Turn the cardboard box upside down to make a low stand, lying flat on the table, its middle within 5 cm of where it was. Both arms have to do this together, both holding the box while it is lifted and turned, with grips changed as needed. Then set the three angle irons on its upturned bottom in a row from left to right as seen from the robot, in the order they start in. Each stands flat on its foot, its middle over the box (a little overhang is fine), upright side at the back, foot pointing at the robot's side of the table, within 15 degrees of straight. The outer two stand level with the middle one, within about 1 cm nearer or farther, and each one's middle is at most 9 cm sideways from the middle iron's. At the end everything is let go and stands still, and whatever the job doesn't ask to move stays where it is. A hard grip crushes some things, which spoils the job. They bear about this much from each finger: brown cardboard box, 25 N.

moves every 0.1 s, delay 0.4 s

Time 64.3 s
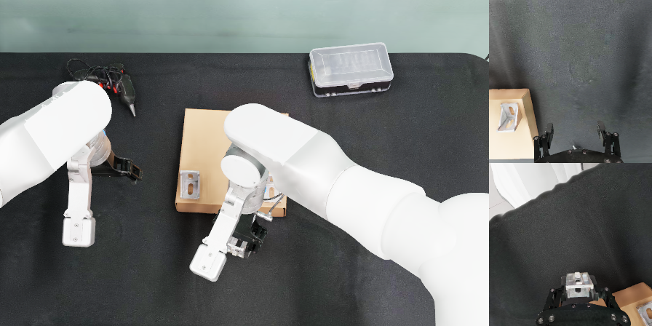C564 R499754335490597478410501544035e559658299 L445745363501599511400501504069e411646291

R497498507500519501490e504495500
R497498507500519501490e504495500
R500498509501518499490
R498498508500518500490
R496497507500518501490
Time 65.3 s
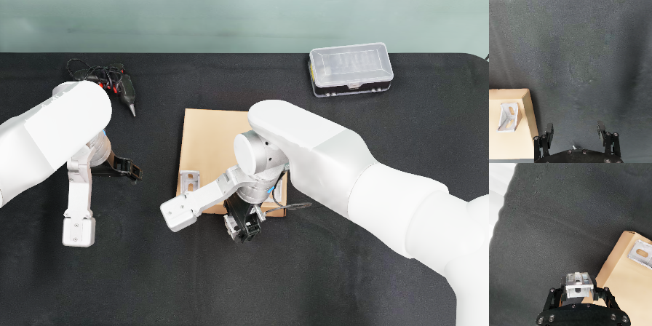C564 R498753343479597491460500592035e565657299 L445745363501599511400501504069e411646291

R497498507500518501490
R497498507500519501490
R497498506500519501490
R496498506500518501490e505515498
R496498506499518501490e504517498
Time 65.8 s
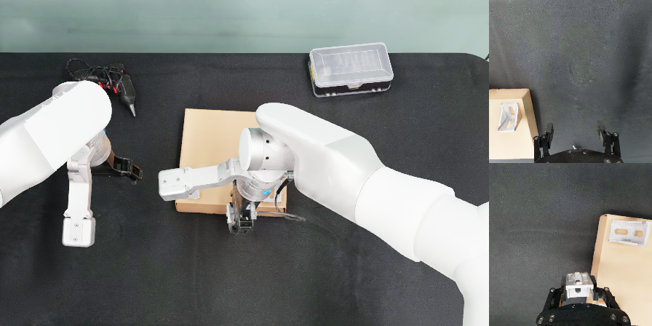C564 R498753347477597499494500600035e568659299 L445745363501599511400501504069e411646291

R495499506499519502490
R497499507500519502490
R497499506500519501490
R496498506499518501490e497515498
R494498505499518502490e495511498
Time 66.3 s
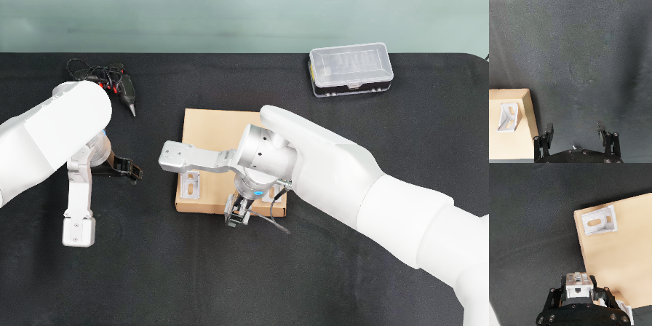C564 R498753351478597508529499596035e570665298 L445745363501599511400501504069e411646291

R497498508500519501490
R497499507500518501490
R497499508500518501490
R497499507500519501490
R496499506500519501490e491500501
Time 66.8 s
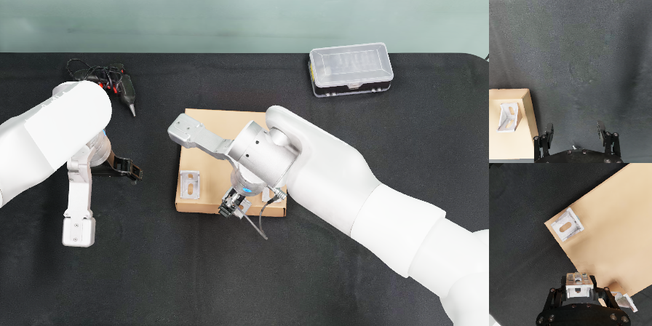C564 R498753355481597515561499579035e569673296 L445745363501599511400501504069e411646291

R495499506499518501490e491491503
R501497511501518499490
R499497509501519500490
R497498507500519501490
R496498508500518501490
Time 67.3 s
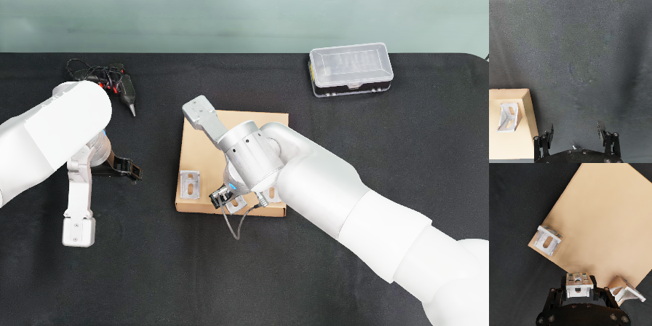C564 R497753358487597520585501553035e565678296 L445745363501599511400501504069e411646291

R497499507500518501490
R496499507500519501490
R497502506500516501490
R496505504500512501490
R498506503499509500490
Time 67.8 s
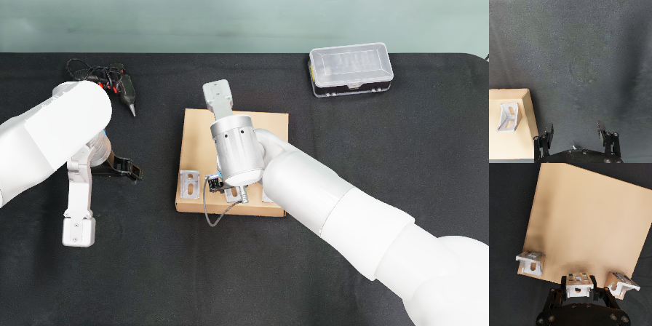C564 R497753363496597524598499520035e560678296 L445745363501599511400501504069e411646291

R497505501499505500490
R498505501e495508497
R499506501e497509496
R497506499499502501490
R497502500
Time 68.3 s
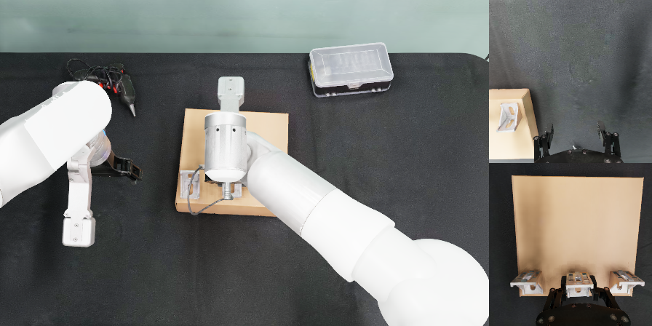C564 R497755365501597524600499497035e553679295 L445745363501599511400501504069e411646291

R498499500
R499498501
R499498501
hold
hold
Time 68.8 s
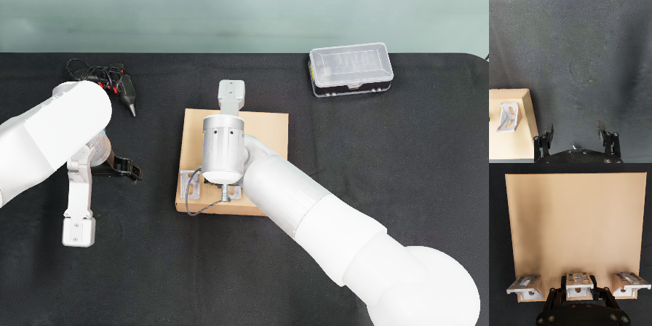C564 R497758365502597524600499495035e551681294 L445745363501599511400501504069e411646291

R499499500501500501514
R499500500501500501512
R500501500500500500511
hold
hold
hold
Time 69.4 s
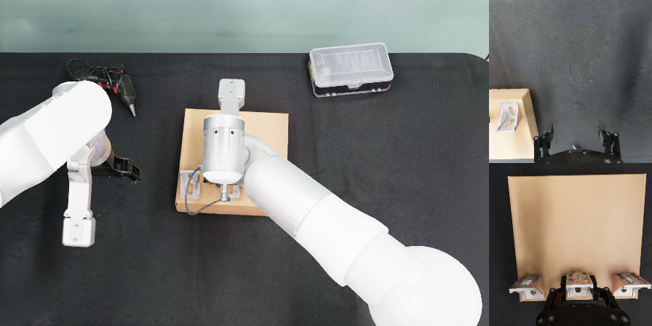C564 R496757366501597525600500495040e551681294 L445745363501599511400501504069e411646291

hold
R501493499
R501486498
R503473498500500500524
R507465496500500500524
R518470497501500501515
R528481497
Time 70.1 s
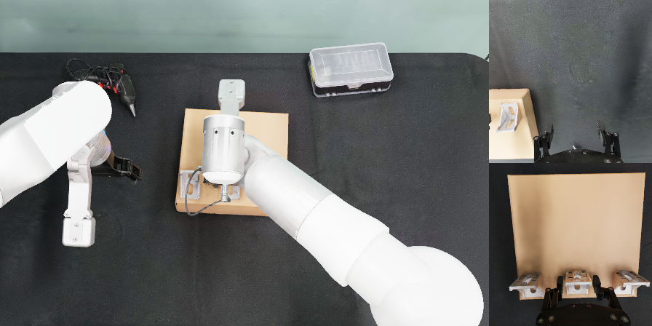C564 R497756365502597524600500495046e553681295 L445745363501599511400501504069e411646291

R528490499
R524492500
R521494498
R521495499
R517497499
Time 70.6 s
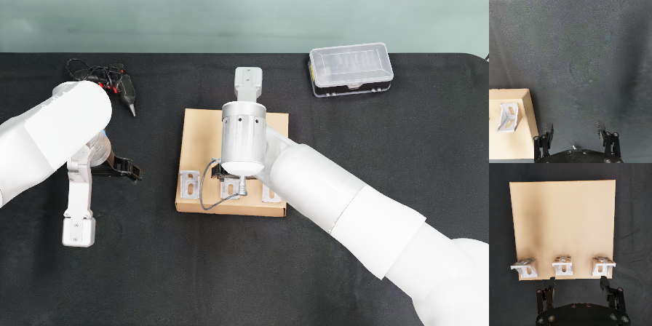C564 R504743362500597524600501495069e565677296 L445745363501599511400501504069e411646291

R513497499
R510498499
R508498499
R508499499
R508498499
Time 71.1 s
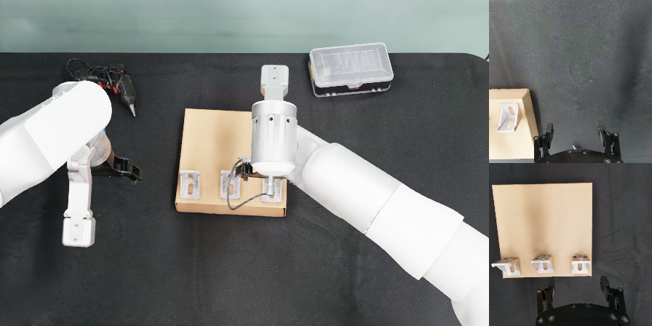C564 R513741361501597525600500495069e574675295 L445745363501599511400501504069e411646291

R508498499
R507498500
R504500500
hold
hold
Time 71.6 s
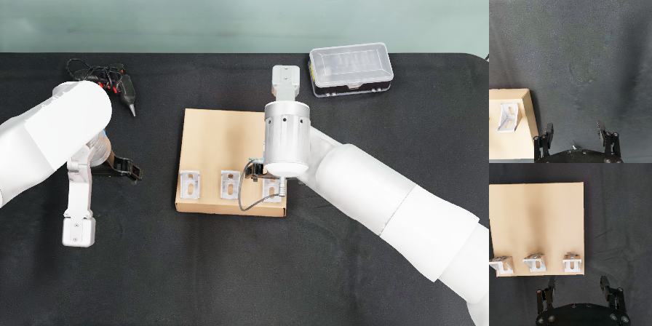C564 R517740361501597525600500495069e578674294 L445745363501599511400501504069e411646291

hold
hold
hold
hold
hold
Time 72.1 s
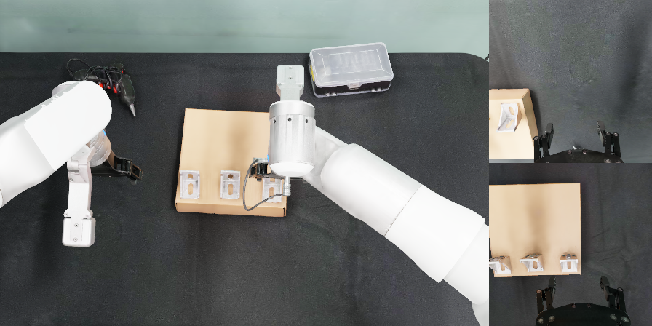C564 R519740361501597525600500495069e579673294 L445745363501599511400501504069e411646291

hold
hold
hold
hold
hold
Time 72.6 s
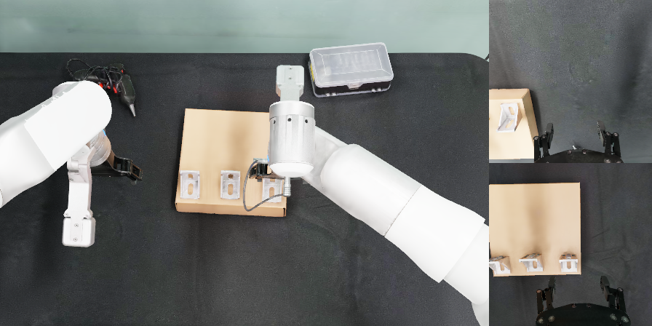C564 R519740360501597525600500495069e579673294 L445745363501599511400501504069e411646291

hold
hold
hold
hold
hold
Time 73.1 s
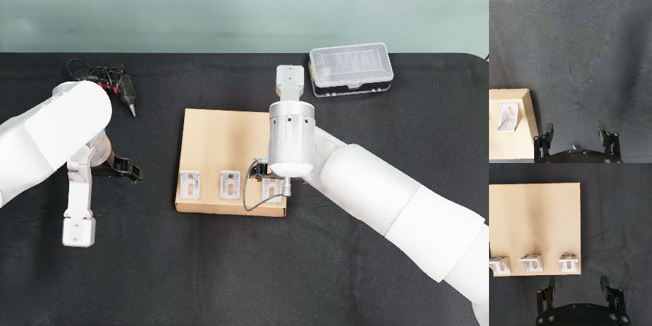C564 R519740360501597525600500495069e579673294 L445745362501599511400501504069e411646291

done
